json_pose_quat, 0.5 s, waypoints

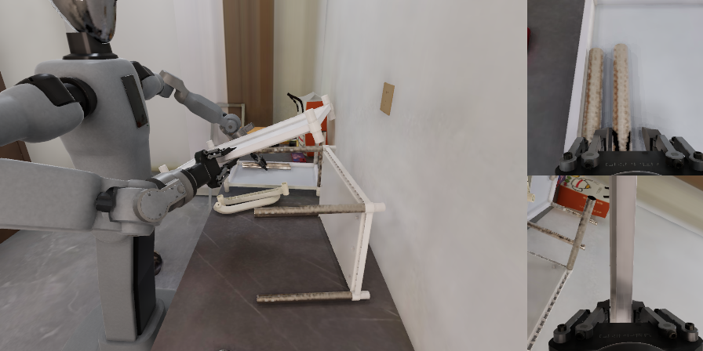R 400 -149 389, 48 88 7, -39 14 91, 21. L 443 602 41, 62 -3 -78, -4 -100 0, 39. Camera 514 -856 646, -5 91 -41, 100 6 0
{"right": {"position": [0.400, -0.149, 0.389], "rotation": [0.323, 0.028, 0.681, 0.656], "gripper": 0.021}, "left": {"position": [0.443, 0.602, 0.041], "rotation": [0.007, 0.945, -0.017, 0.328], "gripper": 0.039}}

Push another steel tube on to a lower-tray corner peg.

{"right": {"rotation": [0.324, 0.028, 0.681, 0.656], "gripper": 0.000}, "left": {"position": [0.443, 0.604, 0.040], "rotation": [0.006, 0.944, -0.017, 0.329], "gripper": 0.000}}
